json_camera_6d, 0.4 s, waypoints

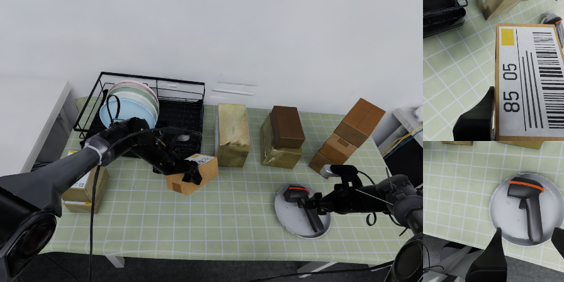R 299 174 696, -34 31 89, 94 5 34, 70. L -69 95 683, 46 52 72, 80 12 -59, 78. Camera 765, 11 -61 -79
{"right": {"position": [0.299, 0.174, 0.696], "rotation": [-0.066, -0.950, 0.306, 0.938, 0.046, 0.343], "gripper": 0.070}, "left": {"position": [-0.069, 0.095, 0.683], "rotation": [0.396, -0.845, 0.359, 0.796, 0.121, -0.593], "gripper": 0.078}}

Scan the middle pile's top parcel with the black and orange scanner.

{"right": {"position": [0.328, 0.204, 0.726], "rotation": [-0.239, -0.934, 0.265, 0.950, -0.168, 0.263], "gripper": 0.070}, "left": {"position": [-0.086, 0.121, 0.697], "rotation": [0.669, -0.693, 0.268, 0.684, 0.433, -0.587], "gripper": 0.037}}
